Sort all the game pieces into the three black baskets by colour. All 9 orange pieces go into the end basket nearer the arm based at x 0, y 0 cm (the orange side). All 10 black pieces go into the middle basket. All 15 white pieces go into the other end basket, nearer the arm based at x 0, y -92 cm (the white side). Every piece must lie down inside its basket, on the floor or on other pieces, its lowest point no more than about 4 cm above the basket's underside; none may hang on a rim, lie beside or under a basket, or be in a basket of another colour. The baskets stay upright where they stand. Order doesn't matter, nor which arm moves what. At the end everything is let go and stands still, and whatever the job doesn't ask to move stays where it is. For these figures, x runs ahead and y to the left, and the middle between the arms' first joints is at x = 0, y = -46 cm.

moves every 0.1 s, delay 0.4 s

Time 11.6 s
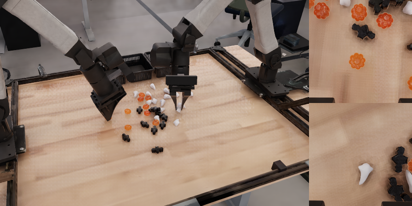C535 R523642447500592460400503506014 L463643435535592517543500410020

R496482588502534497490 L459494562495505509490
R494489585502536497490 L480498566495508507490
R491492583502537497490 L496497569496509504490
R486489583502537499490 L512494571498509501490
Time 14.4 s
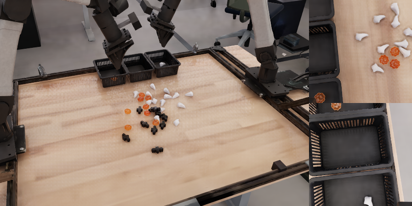C535 R512618521458591494482498598031 L470620474539592507518499402037

R504503435502563507500 L534504430502526496500
R503512455502548506500 L528513448502518496500
R501522475502536504500 L524518465502511496500
R499521495503523502500 L516514485501505497500
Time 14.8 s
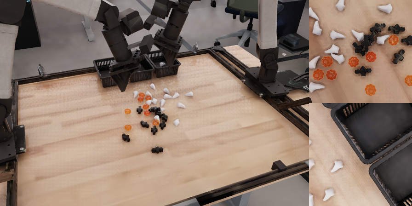C535 R519624490468594511533500595043 L479625447536593491483497402042

R500514504503515501500 L510510498
R498504503503508503500 L505505502
R496498502502504503500 L502502501
R497498502502502503500 L502501501
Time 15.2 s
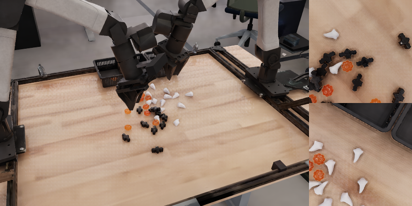C535 R519628472471593525568501574045 L487629428535592484462499407042

R498498502502501502500
R498499501
R499498501
R499498500
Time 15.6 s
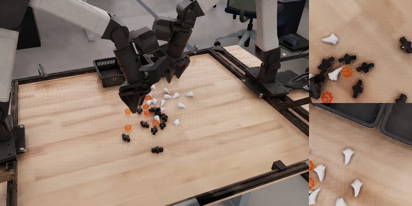C535 R520630473474592529574500567045 L489630428536592484462499408042

hold
hold
hold
hold
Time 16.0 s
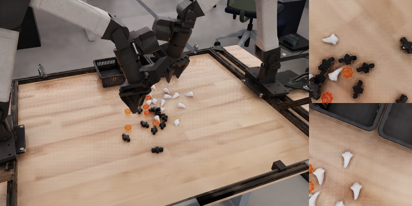C535 R519630474473591530575500566045 L489631428536592484462499408042

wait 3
R496500503499496500500 L507498499501504498500
R493502507498492500500 L513496497501509497500
R488508510498488500500 L519501496501513497500
R485513513499486500500 L521506496500516497500
R486524512499487500500 L513521492499515499500
R488536508499488499500 L505533490499514501500
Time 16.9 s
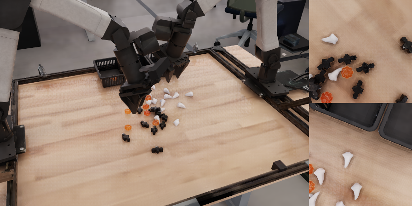C535 R519630474472591530574500567045 L489631428536592484461499408042

R494539503499491497500 L500532491499510500500
R496535501499494497500 L499527492499507499500
R495524500498497499500 L500519494499505499500
R495518500 L504512495500505498500
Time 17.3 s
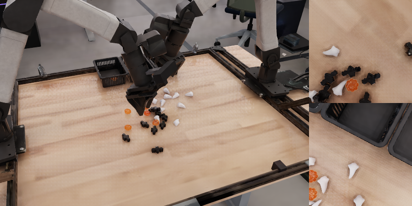C535 R515632477467590527566502575045 L494635429536592481453501412042

R496515500 L504509498500503498500
R498515501500500499500 L501508499500502499500
R500514502 L499506498
R501513502 L497506497
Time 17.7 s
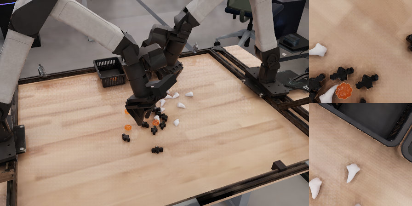C535 R514641478467591525562501578045 L494643428533592479449499414042

R502511502 L496505497
R503511502 L496505497
R503511502500500497500 L496504497
R503511503500500497500 L496504497
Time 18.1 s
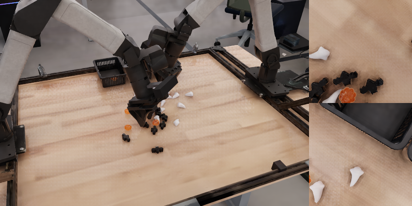C535 R513642477465590525562502578045 L495644428535592480449501414042

R503509502 L496504497
R502505502 L497503497
R501502501 L499501498
R500500501
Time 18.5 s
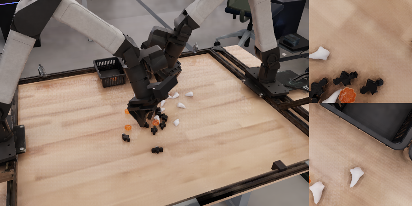C535 R513643477466591525562502578045 L495645428535592480449501414042

hold
hold
hold
hold
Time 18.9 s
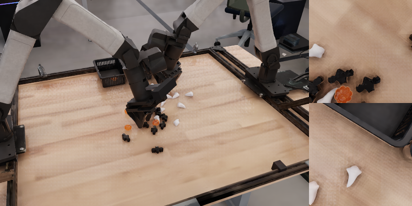C535 R514645478467591525562501578045 L494646428533592479448500415042

hold
R500500499499500500460 L501499500500500500460
R500500499499500500460 L501499500500500500460
R500500500500500500468 L501499500500500500472
R500500500500501500485 L500499500500500500483
R500500500500500500485 L501499500500500500483
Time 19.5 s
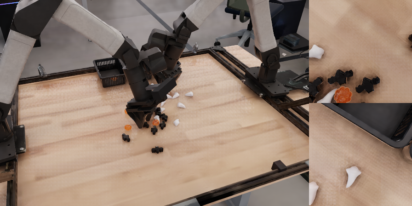C535 R514645478467591525562501578038 L494645428534592479447500415035

R500500500500500500485 L500499500501500500483
hold
hold
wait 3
R499481499500501501490 L501499501
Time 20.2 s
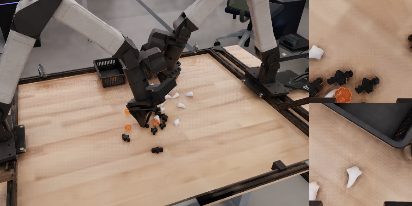C535 R514645478467591525562501578016 L494645427534592479447500415018

R498462499500501503490
R500438499499497502490
R500416499499493504490
R497416520499479505490 L503485501500500498490
R501430542501467503490 L504471502500500497490
R506464565503453497490 L503465502500500497490
R507490574504442494490 L503460503501500496490
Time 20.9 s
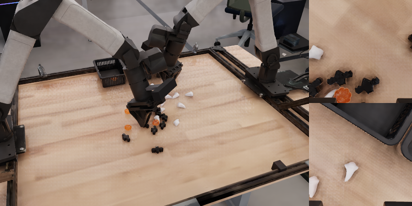C535 R515638478469592524561500579016 L494646427533592479447500415018

R503500568503436495490 L499456507501498496490
R497502561502434498490 L494456511500497497490
R493524543501440501490 L490455513499496498490
R491544528501447503490 L488455514499495498490
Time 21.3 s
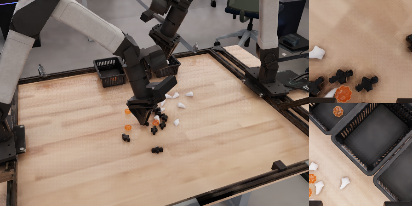C535 R513619494460590514539503592016 L494642428533592479447500415018

R493552510501463502490 L479466519498493499490
R491551500500476503490 L471477523496492501490
R490534497501486504490 L467484528496490501490
R486519500502492506490 L466488531496490501490
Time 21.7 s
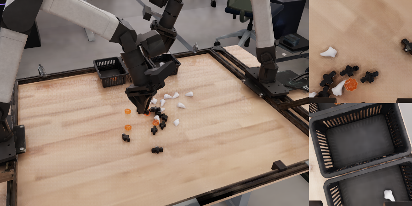C535 R514624518462592494489502599016 L494632430536591481449502414018

R485506502502495507514 L469489530497489500490
R487501501502497506512 L474488531497488498490
R492498499501498503511 L478486532498486496490
R495496499 L479485534498485496490
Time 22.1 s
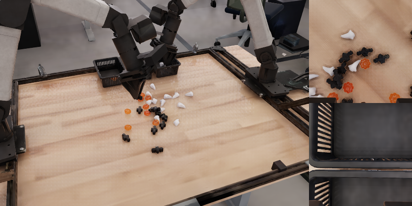C535 R515641519467593483466505594016 L487625439538591484459501409018

R495474499501498503500 L485490536497484497490
R494453501502498505500 L492495539496483498490
R499433499501500505500 L498494542497483497490
R502415498502503506500 L499496543497483497490
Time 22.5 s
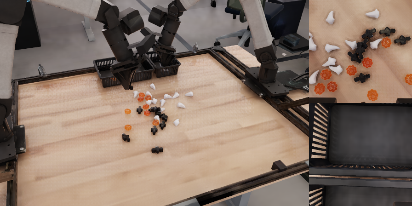C535 R513642519463592484464502593027 L479624452540591489472501404018

R525426484502508506500 L502497556497477498490
R549449471502513504500 L507495572499472498490
R572478458499519501506 L515496583500469498490
R576496453498522501506 L516500584499469498490
